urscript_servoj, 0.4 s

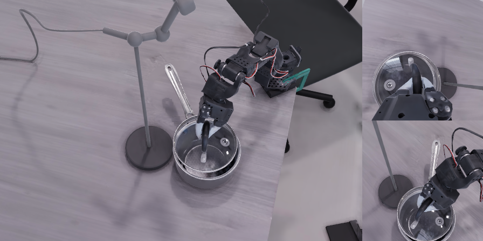R joints -29 24 -45 77 -58, 284 137 151, 50 24 -83, 76 -59 29, 5. Camera 529 541 990, -23 -46 -86, -90 44 0
servoj([-0.5040, 0.4184, -0.7841, 1.3472, -1.0080])
rq_move(243)

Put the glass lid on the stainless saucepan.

servoj([-0.5186, 0.3260, -0.5310, 1.1843, -1.0112])
rq_move(255)
